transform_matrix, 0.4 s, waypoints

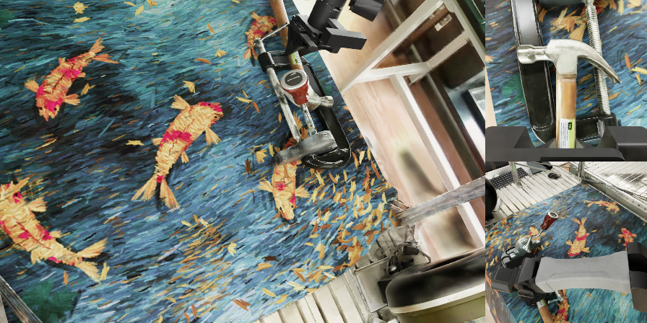R 381 307 36, 37 -13 -92, -21 -98 5, 27. Camera 804 -371 766, -23 50 -84, 39 83 38
matrix: 0.906 -0.211 0.367 0.381 -0.176 -0.976 -0.126 0.307 0.385 0.049 -0.922 0.036; gripper: 0.027

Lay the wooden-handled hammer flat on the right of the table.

matrix: 0.893 -0.211 0.397 0.377 -0.186 -0.977 -0.100 0.318 0.410 0.016 -0.912 0.115; gripper: 0.000
